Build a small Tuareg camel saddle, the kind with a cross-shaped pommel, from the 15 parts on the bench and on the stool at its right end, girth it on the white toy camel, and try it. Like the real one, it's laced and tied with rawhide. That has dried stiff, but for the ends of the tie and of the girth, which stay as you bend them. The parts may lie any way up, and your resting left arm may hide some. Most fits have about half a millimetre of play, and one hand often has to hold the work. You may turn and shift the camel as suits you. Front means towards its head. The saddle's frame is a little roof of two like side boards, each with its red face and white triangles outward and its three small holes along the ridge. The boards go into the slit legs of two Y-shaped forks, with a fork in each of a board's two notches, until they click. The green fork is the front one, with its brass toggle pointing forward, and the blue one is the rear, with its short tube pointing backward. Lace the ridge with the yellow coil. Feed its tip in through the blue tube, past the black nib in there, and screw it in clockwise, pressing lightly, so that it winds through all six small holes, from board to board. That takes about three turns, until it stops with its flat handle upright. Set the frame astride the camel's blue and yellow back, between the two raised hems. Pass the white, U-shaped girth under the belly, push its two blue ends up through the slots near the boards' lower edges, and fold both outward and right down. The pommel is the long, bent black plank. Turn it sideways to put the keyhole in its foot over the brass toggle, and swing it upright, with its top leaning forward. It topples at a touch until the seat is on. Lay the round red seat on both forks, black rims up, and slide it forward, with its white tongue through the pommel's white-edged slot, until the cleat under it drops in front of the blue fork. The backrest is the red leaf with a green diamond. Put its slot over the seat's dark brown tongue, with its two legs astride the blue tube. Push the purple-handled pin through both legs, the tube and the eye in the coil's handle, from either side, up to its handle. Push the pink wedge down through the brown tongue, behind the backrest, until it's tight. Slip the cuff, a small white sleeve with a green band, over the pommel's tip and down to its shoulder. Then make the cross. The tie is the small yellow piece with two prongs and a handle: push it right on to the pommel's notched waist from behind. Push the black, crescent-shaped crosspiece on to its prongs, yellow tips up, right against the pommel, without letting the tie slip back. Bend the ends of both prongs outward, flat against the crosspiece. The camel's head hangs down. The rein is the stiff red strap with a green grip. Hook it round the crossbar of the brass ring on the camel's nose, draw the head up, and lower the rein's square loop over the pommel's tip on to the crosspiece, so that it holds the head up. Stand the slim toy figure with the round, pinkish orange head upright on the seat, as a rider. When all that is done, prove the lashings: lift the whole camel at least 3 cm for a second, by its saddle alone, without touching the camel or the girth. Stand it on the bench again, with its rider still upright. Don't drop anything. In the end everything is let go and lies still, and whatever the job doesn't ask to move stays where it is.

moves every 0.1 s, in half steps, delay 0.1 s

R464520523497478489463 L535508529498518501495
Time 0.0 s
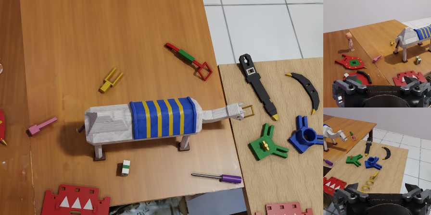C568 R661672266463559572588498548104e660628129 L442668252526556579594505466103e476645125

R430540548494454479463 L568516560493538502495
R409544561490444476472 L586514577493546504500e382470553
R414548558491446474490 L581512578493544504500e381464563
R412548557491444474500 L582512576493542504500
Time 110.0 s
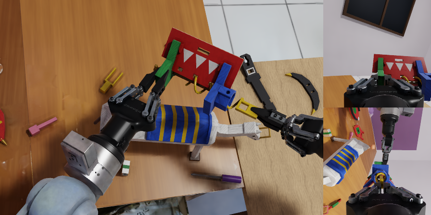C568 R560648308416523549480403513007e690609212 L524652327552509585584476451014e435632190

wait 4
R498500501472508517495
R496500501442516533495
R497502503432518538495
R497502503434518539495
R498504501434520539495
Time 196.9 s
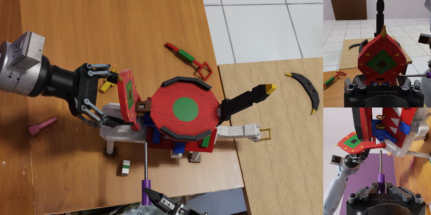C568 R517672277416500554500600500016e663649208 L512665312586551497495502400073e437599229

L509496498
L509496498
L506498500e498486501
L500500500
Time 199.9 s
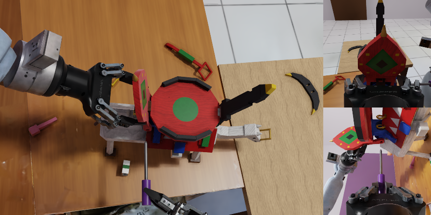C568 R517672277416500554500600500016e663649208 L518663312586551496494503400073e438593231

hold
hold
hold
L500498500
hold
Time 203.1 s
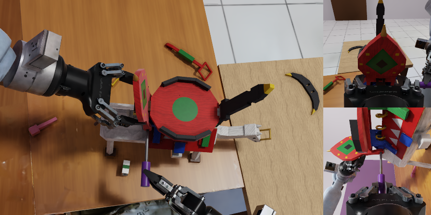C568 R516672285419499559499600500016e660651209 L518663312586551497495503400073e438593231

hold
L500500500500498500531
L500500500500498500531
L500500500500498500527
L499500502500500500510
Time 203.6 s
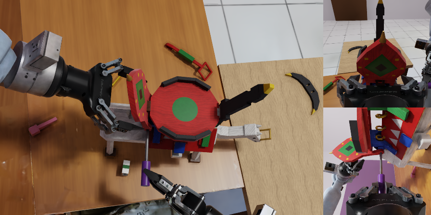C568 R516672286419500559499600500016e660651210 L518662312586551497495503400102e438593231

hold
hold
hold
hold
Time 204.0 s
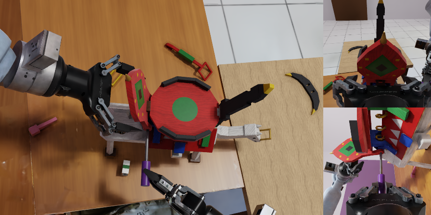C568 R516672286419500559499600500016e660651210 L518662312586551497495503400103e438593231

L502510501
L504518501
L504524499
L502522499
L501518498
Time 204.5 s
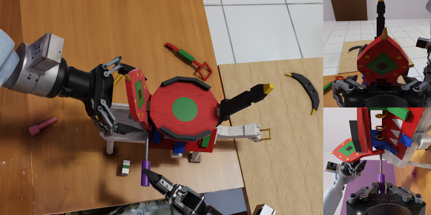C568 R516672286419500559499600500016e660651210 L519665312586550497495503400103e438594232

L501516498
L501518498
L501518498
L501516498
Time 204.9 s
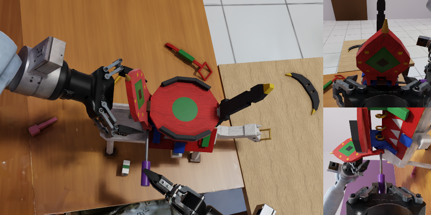C568 R516672286419500559499600500016e660651210 L519667312586550497495503400103e439595232

L501510498500500500466
L501508498500500500466
L499506498500500500474
L499506498500500500492
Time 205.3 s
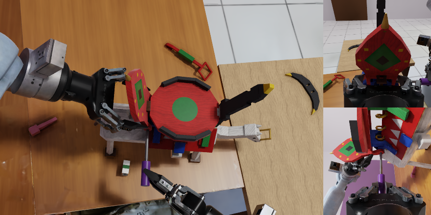C568 R516672286419500559499600500016e660651210 L519668312587550497495503400070e439596232

L499504498
hold
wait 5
R499500502
R501498504499498498490
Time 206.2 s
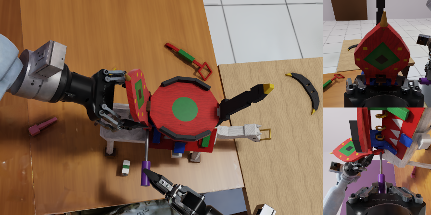C568 R516672286419500559499600500016e660650210 L519668312587550497495503400069e439596232

R500498508
R502498513
R502500513
R502500513
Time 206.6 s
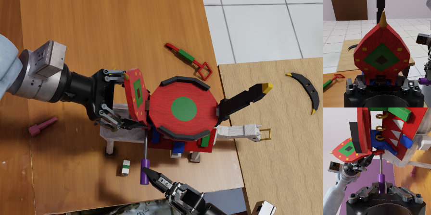C568 R516672286418501558500600499016e660650211 L519668312587550498495503400069e439596232

R504500516
R504500516
R504500516
R503500511
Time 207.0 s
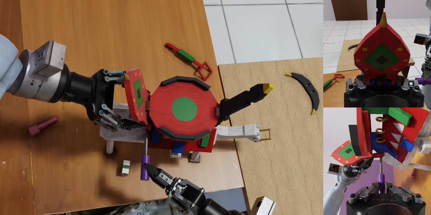C568 R516672289418501558500600499016e660650212 L519668312587550497495503400069e439596232

R503500511
R502500513
R502500515
R503500511
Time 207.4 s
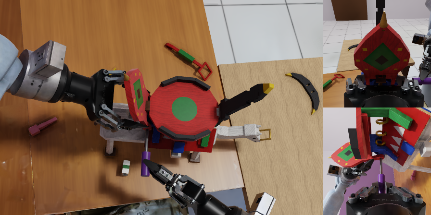C568 R516672291419501558500600499016e659650212 L519668312587550497495503400069e439596232

R503500511
R502500513
R502500515
R503500511
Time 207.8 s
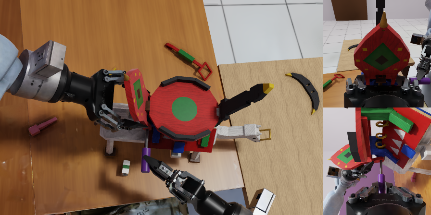C568 R516672293419501558500600499016e659650213 L519668312587550497495503400069e439596232

R503500511
R502500513
R502500515e493506496
R501500511e495506494
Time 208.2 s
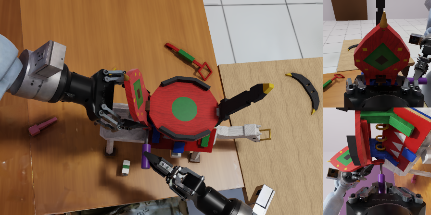C568 R516672295418501558500600499016e658650214 L519668312587550497495503400069e439596232

R503500509
R503500511
R502500515
R503500511
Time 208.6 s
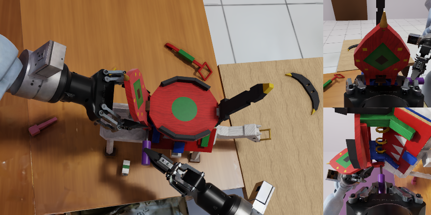C568 R516672296419501558500600499016e658651214 L519668312587550497495503400069e439596232

R503500511
R502500513
R502500515
R503500511
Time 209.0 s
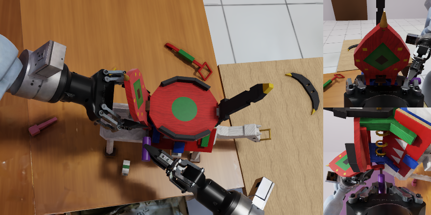C568 R516672298419501558500600499016e657651214 L519668312587550497495503400069e439596232

R503500511
R502500513
R502500515
R503500511
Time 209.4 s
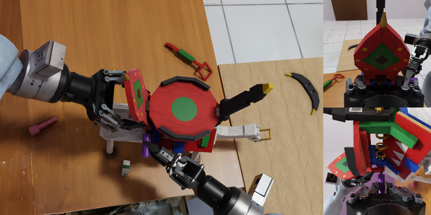C568 R516672300418501558500600499016e657651215 L519668312587550497495503400069e439596232

R503500511
R502500513
R503500518
R503500511
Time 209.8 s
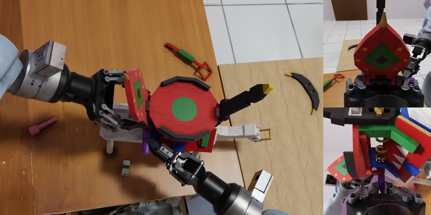C568 R516672302418501558500600499016e656651216 L519668312587550497495503400069e439596232

R502500507
R503500505
R503500505
R503500505
R503500505
R503500505
R503500505
R503500505
R503500505500502500514
R503500505500502500514
R503500505500502500512
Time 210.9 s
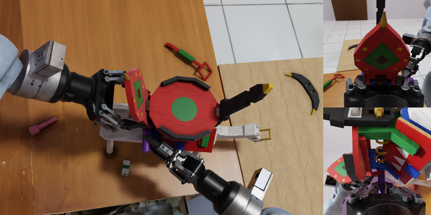C568 R517671302419501558500600499021e656651216 L519668312587550497495503400069e439596232

hold
R499502496
R499502496
R499502498
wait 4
R524500482 L472484502500500500520
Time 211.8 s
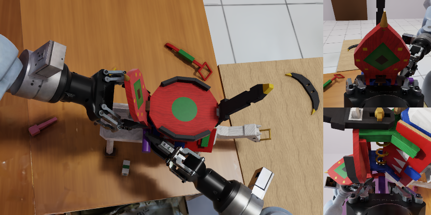C568 R517672303419501559500600499028e658650215 L519668312587550497495503400069e438596232

R548500464 L445468503500500500520
R571504458502498494500 L416482509504494499515
R578500461501496488500 L409504513507488496500
R593494473504494474500 L405546505508484494500
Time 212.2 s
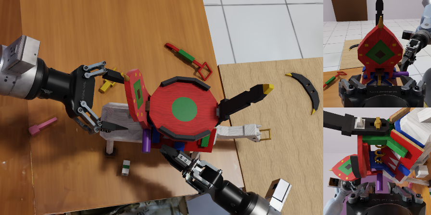C568 R530673295419504558505600499028e668643210 L506666312587549500497505400089e436596229

R601488484507492462500e588414470 L405572503511480493500
R604466508510492459500e578408475 L406584501508476494460
R601454519510494459500 L404582501505474497460
R597446533512496460500 L403580503502470501460
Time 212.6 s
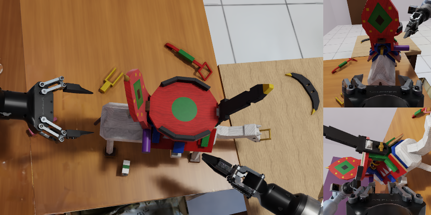C568 R548672294420524554530595503028e682628206 L490679312588545513509511401070e434602223

R591444537511496462500 L401580502499468502480
R589444543511496464500 L401580498494464505491
R591444546511498464500 L401580496489460507500
R583450543508498467500e519448487 L403578490485458508500e483520453
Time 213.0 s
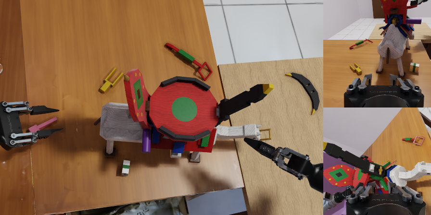C568 R569662302429544555558581510028e692609205 L469696313580548536536510407040e432607216

R574456539505498470500e514464487 L408578487483458509500e484518454
R562468531502498478500 L432556490486466506500
R551474524503498482500 L452538492488476505500
R531486515503500490500 L478516498493488502500
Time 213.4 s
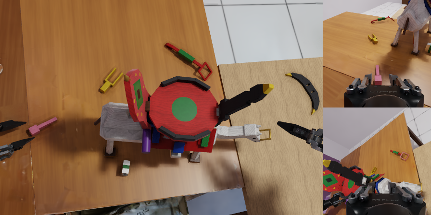C568 R582657308436556554571569513028e694602203 L454709311567557548557502418039e429609210

R512490510 L492504498
R503498503
R503498503
R503498503
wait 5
L508518507502500501495
L516536511502498501495
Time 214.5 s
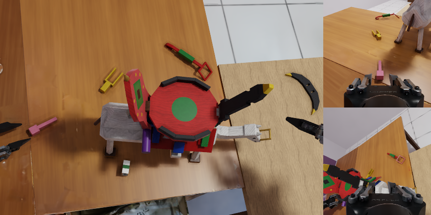C568 R583656309437556555572568513028e695601203 L453710311566557549558503419038e430610210

L524538509
L522530509
L512516508
L508510502
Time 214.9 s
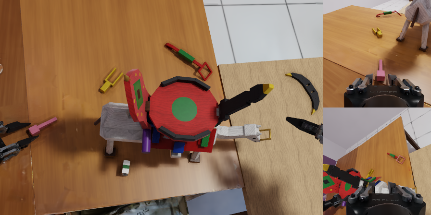C568 R583656309437556555572568513028e695601203 L458716314566557549559502419035e432613212

L502506501500500500465
L500504500500502500465
L502504499500502500476
L501504498500500500483
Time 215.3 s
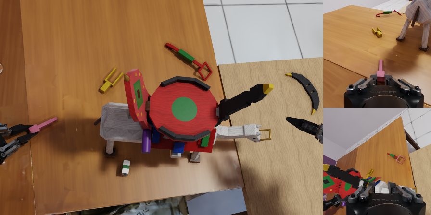C568 R583656309437556555572568513028e695601203 L458716314566557549558503419017e432614213

L501502498500500500483
L501502496498500499483
L501490496
L501476498
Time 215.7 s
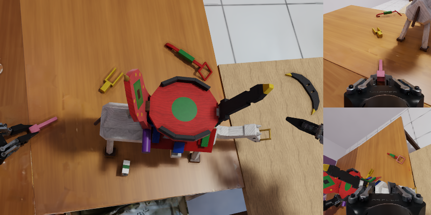C568 R583656309437556555572568513028e695601203 L458716313566557549559502419017e431612212

L499446502
L500422506
L502444507
L507476506
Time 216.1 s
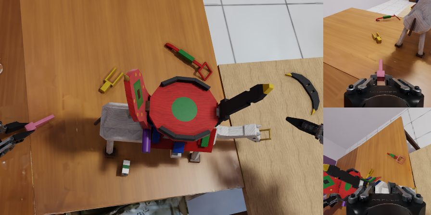C568 R583656309437556555572568513028e695601203 L457706313565558549559502419017e428607209

L507496504
L503496503
L501496504
L501496504
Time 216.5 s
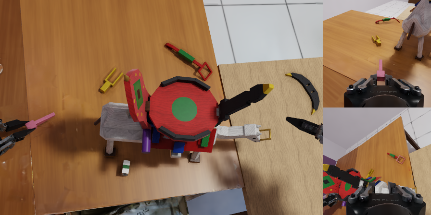C568 R583656309437556555572568513028e695601203 L458706313566558549558502419017e428606208

L499496504
hold
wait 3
L524470509510516528490
L548440520519530556490
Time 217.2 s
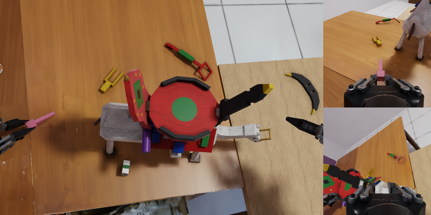C568 R583656309437556555572568513028e695601203 L457706313561564547555508417017e427603207

L565414534533534558490
L564430529539534557490
L545456516544532557490
L542456519547532552490
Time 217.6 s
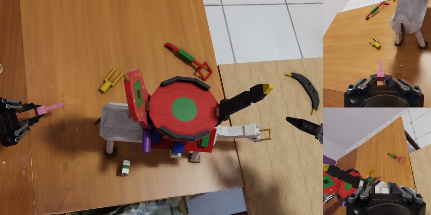C568 R583656309437556555572568513028e695601203 L466693321541573555522550416017e423594202

L533468514550530548490
L531472513553532547490
L527480506554534543490
L524484505555534539490
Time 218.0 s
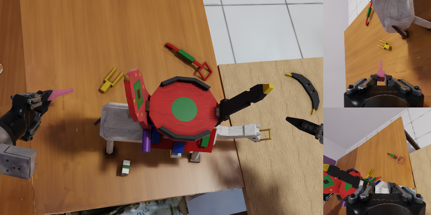C568 R583656309437556555572568513028e695601203 L471685326532559574481580444017e422592198

L516490501554536537490
L516490501554538537490e502526499
L512490501554540535490e506532508
L512488501553542532490
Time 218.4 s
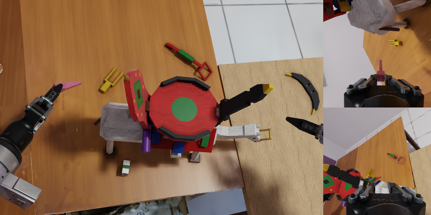C568 R583656309437556555572568513028e695601203 L475680327542535584448585490017e423596199

L510486503551544532490
L510486501551546532490
L511484499549550533490
L511482497544552534490
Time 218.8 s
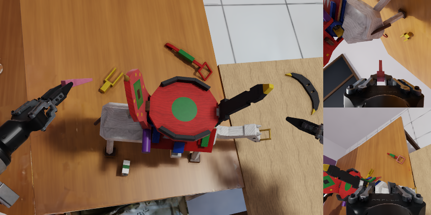C568 R583656309437556555572568513028e695601203 L480675327566516574437566542017e426601206

L513470498544554534490
L520464497542554535490
L525460493537556538490
L530452490534558539490
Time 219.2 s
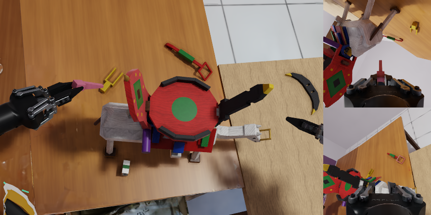C568 R583656309437556555572568513028e695601203 L486670324586516549449537577017e430602217

L539440487532558541490
L547436481529558544490
L558426471521556548490
L568418466517554549490
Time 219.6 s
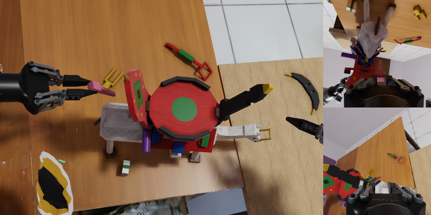C568 R583656309437556555572568513028e695601203 L496659319590542512484505599017e435591227

L561428470512540537490e506426514
L547448474507526527490
L522478483500512513490
L510488495
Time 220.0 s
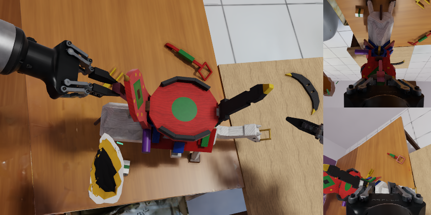C568 R583656309437556555572568513028e695601203 L505647314580559497505498600017e436579230

L499504496
L499504498
L499504498
hold
hold
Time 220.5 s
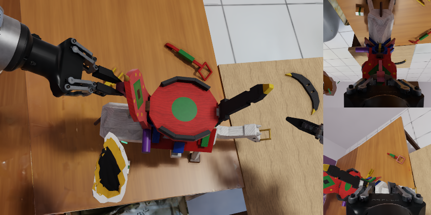C568 R583656309437556555572568513028e695601203 L505648314580559496505499600017e436578230

hold
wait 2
L506504500501500502490
L511506499500498506490
L515506498502500507490
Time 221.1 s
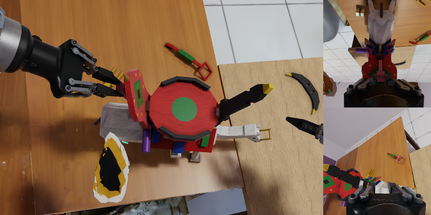C568 R583656309437556555572568513028e695601203 L506649314579561497504500600017e436578230

L511498499
L509500498501500502490
L508502500501500504490
L511502499e505482504
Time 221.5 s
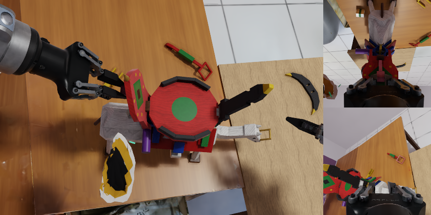C568 R583656309437556555572568513028e695601203 L507650313578563497504499600017e436577230

L512502501501500504490e505480506
L510502501
L508500500
L504500501
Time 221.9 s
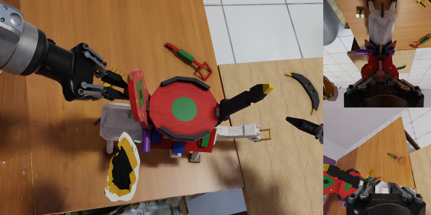C568 R583656309437556555572568513028e695601203 L509650313576564497504499600017e437575230

L504498501
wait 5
L502498501501502502490
hold
hold
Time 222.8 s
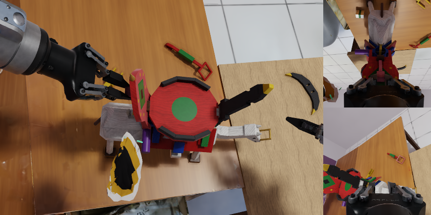C568 R583656309437556555572568513028e695601203 L509650313576565497505498600017e437575231

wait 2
L502506501
L502510499
L503512497
L502508499
